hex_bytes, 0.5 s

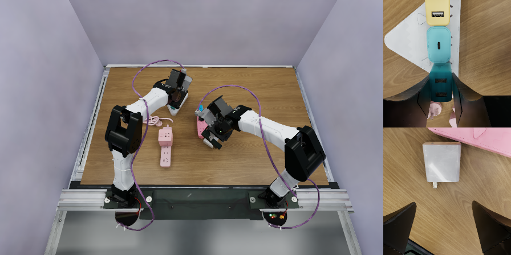R 122 865 407, -26 95 18, 59 0 81, 79. L -87 864 607, 10 83 55, 87 20 -45, 25. Camera 940, 0 88 48, 100 0 0

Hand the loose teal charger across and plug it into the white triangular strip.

7F080180B8067F47F90837FB80780F7F57F2803FFF
